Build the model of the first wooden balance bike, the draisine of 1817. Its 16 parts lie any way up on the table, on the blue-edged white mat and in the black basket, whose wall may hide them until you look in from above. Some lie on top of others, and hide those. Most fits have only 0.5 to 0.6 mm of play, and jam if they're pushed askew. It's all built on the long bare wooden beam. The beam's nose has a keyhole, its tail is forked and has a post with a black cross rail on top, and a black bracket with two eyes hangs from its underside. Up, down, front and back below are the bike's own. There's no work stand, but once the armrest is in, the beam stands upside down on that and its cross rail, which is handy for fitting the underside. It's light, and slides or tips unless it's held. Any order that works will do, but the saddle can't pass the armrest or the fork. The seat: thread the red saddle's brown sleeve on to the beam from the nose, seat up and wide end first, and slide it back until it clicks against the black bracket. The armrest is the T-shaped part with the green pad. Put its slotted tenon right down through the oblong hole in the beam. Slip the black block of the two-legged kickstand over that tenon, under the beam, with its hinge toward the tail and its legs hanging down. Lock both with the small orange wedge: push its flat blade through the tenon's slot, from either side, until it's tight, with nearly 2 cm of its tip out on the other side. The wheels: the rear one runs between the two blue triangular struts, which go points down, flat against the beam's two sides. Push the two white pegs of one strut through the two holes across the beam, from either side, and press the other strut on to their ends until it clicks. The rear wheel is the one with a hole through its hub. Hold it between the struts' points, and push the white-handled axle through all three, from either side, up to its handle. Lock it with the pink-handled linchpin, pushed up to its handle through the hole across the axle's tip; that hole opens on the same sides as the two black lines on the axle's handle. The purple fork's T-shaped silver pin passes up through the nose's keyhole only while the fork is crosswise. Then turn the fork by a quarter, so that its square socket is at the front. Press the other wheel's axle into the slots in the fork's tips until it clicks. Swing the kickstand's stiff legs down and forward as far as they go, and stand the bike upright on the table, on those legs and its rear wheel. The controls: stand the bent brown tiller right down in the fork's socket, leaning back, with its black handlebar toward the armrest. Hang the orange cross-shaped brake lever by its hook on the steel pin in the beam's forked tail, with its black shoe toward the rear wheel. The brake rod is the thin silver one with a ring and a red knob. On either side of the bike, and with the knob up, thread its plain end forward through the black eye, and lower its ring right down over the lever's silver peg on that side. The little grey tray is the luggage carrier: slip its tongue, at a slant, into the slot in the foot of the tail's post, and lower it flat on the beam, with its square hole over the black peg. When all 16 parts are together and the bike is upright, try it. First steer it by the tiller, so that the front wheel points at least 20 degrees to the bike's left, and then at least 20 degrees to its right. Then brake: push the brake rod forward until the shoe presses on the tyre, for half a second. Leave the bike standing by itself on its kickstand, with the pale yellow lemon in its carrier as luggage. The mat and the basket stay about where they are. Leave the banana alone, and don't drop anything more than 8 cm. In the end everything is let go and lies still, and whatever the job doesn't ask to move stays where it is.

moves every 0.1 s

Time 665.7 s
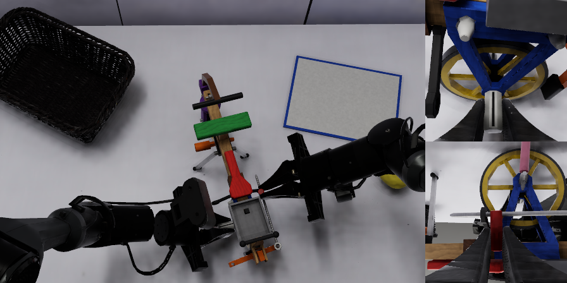C566 R519707321422561487517501401009 L505724310581557517527490404013

R499500503
R499500502
R499499502
R499500502
R499500502
R499500502
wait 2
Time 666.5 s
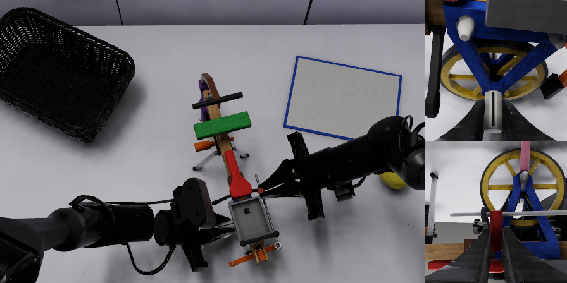C566 R519707321422561487517500401009 L505724310581557517527490404013

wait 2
R498500503
R498500505
R498500505
R499500503
R499500502
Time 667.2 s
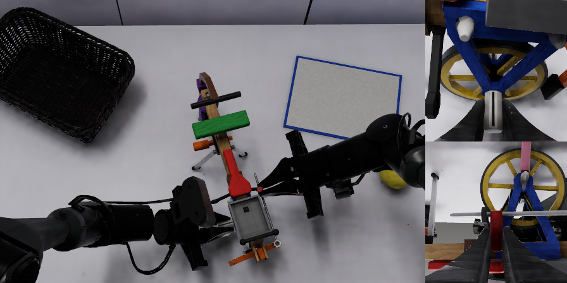C566 R519707322422561486518500402009 L505724310580557517528490404013

R499500502
R499500502
R499500502
R499500502
R499500502
R500500502
R500500502
R499500502
R499500502
R500500502
R500500502
R500500502
R500500502
R500500502
R499500502
R499500502
R499500503 L501500498
R499500503 L501500497
R499500504 L502500496
R499500504 L502500495
R499500504 L502500495
R499500504 L501500495
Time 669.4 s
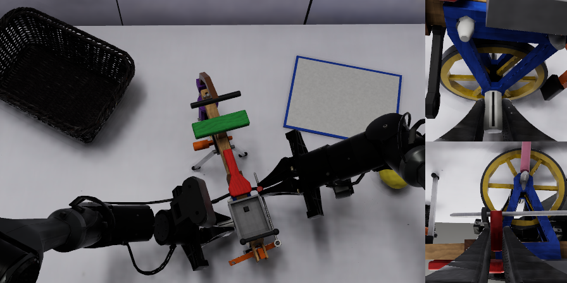C566 R519707322422561486518500402009 L505724310580557518528490405013

R499500504 L501500495
R499500504 L501500495
R499500503 L502500495
R499500503 L502500496
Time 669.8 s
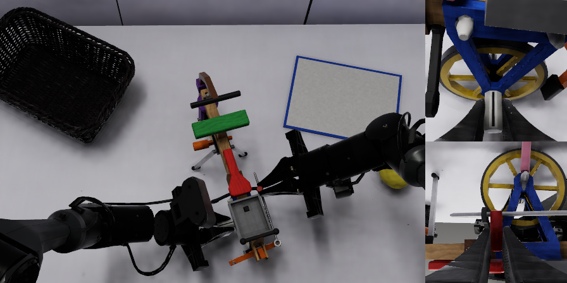C566 R519707322422561486518500402009 L505723310580557518529490405013

R499500503 L502500496
R499500503 L501500496
R499500503 L501500496
R499500503 L502500497
R499500503 L502500497
R499500503 L502499497
R499500503 L502500497
R499500503 L502500497
R499500503 L502499497
R499500503 L502500497
R499500504 L501500497
R499500503 L502499497
R499500503 L502499498
R501500500 L501499499
R502500497 L501500499
R502500496 L500500499
R503500493
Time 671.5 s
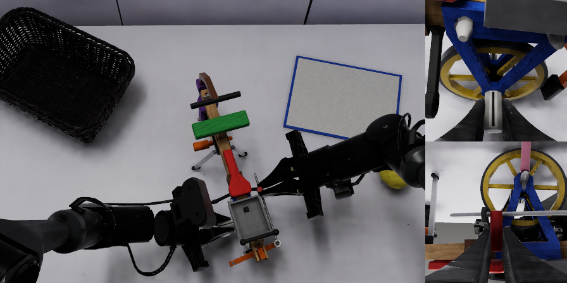C566 R519707322422561486517500402009 L505724310580557518529490405013

R504500491 L500500500
R504501491
R504501490
R505501490 L500500502
